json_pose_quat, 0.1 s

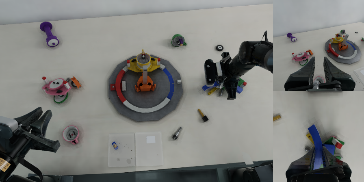R 330 -292 45, 12 6 -99, 99 -5 12, 17. L 173 245 236, 87 -28 -41, -32 -95 -2, 22. Camera 2 0 695, 43 2 -90, -4 -100 -4
{"right": {"position": [0.330, -0.292, 0.045], "rotation": [0.021, 0.723, 0.687, 0.063], "gripper": 0.017}, "left": {"position": [0.173, 0.245, 0.236], "rotation": [0.078, 0.829, -0.140, 0.536], "gripper": 0.022}}

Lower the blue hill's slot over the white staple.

{"right": {"position": [0.325, -0.293, 0.074], "rotation": [0.019, 0.734, 0.676, 0.064], "gripper": 0.000}, "left": {"rotation": [0.078, 0.829, -0.139, 0.535]}}
